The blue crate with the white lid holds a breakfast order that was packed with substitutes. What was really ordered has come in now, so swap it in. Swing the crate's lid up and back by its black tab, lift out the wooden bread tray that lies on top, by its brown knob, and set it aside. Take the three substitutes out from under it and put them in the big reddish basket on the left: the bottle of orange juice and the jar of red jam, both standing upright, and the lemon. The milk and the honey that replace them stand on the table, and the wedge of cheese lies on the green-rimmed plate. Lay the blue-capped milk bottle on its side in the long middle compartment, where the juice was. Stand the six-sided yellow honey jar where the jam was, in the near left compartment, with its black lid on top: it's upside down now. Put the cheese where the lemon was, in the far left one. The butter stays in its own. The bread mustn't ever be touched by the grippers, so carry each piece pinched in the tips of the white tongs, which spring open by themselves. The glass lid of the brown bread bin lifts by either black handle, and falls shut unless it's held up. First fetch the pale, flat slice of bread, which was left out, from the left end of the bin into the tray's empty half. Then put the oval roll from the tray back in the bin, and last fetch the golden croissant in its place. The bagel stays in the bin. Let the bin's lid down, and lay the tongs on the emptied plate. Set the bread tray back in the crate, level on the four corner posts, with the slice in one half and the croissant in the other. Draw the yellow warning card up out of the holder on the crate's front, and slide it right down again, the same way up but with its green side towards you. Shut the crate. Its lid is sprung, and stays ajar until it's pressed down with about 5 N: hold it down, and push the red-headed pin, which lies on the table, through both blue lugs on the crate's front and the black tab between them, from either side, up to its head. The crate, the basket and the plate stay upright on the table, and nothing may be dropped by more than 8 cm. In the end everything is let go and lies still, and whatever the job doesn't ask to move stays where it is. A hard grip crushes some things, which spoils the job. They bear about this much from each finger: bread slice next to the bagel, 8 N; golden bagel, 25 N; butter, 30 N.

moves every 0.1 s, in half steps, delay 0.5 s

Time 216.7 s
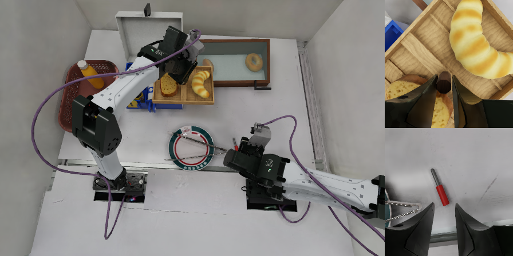C572 R550694293514570570598503478029 L488670363543580541571498430018

R509494513513500491500 L414478509502510500490
R511490515513500491500 L447486510502508500490
R511490515513498491500 L473494516502508500490
R511490515513498491500 L502494520506508496490
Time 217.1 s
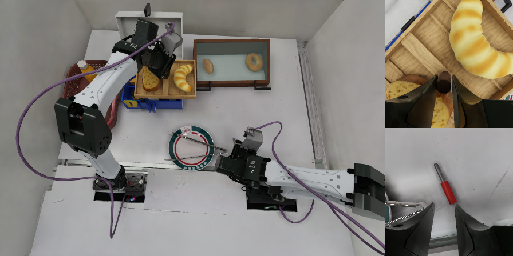C572 R547698292516569570597502476029 L469669368543579543572499431018

R511488515513498491500 L514498523508508493490
R511490513513500491500 L515498517507508491490
R511494509510500493500 L513496513507508491490
R508496505506498494500 L513494513507508491490
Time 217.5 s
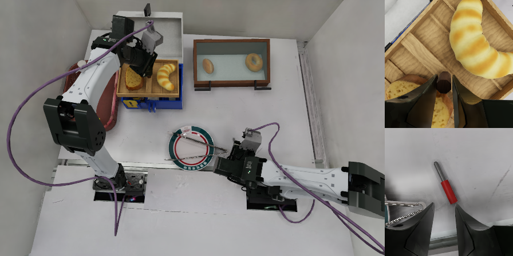C572 R547699292516569570597502476029 L455671369539582542573499432018

R508498501 L513496511507506491490
R506500500 L513496511505506492490
R506502498 L513496511505506492490
R504502498 L513494511505506492490
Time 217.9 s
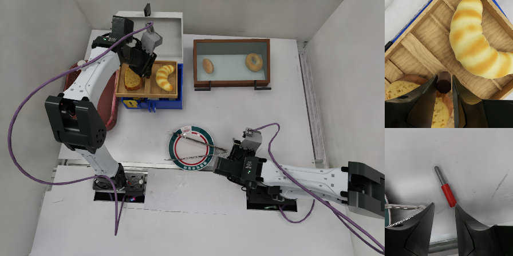C572 R547697294518565574597501476029 L455672370539582540573499431018

R504502498 L513494511505506492490
R504502498 L511494509506506494490
R504502498 L507496508506504496490
R504504498 L504496506
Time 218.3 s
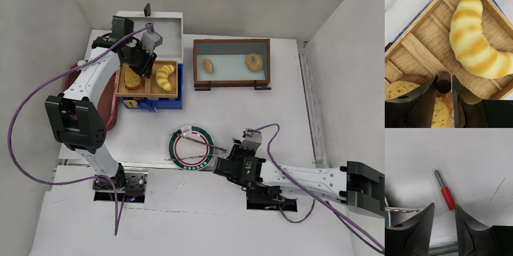C572 R547697294518564575597501476029 L455672370540582541572499431018

R504504498
R504506498
R504506498
R504504498
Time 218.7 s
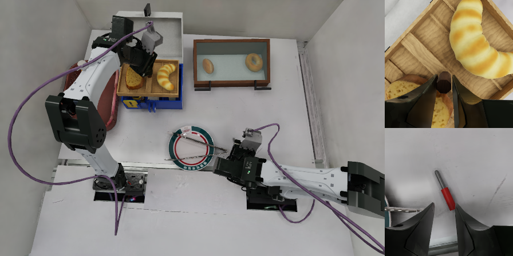C572 R547697294518564575597501476029 L457672371543580541571498430018

R504504498
R502504498
R502502498
hold
